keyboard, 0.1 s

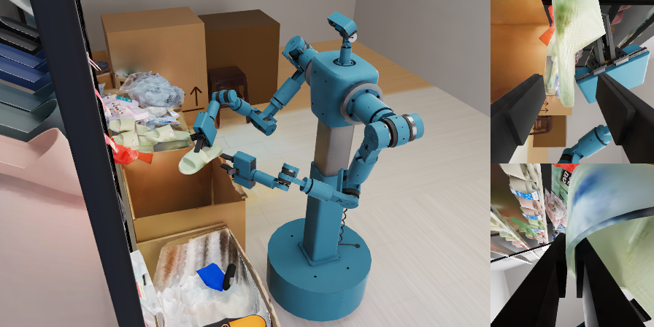R -202 991 1544, -24 40 -88, 26 90 34, 6. L -91 1033 1530, -80 0 61, 0 -100 0, 44. Base. Camera 1992, 0 56 83, 100 0 0

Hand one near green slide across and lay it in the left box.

R> x6 L> a3 f4 w2 x1
